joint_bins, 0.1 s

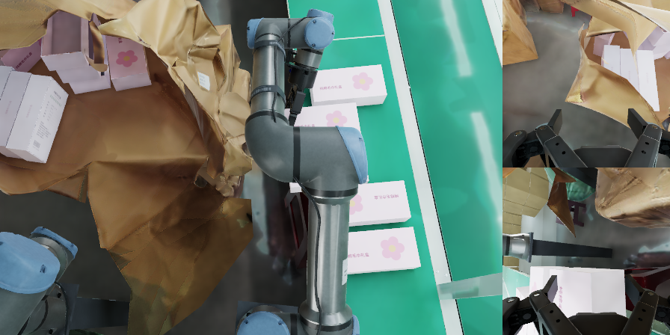R joints -86 -149 -48 -126 106 266, 600 -322 30, -78 22 -58, 61 10 -79, 88. L joints -24 -66 -102 -88 65 61, 372 540 426, 48 3 -87, 3 -100 -2, 87. Camera 55 -333 1228, 31 9 -95, 10 -99 -6

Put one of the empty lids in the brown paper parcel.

128 129 127 129 128 128 255 128 128 128 128 128 128 254
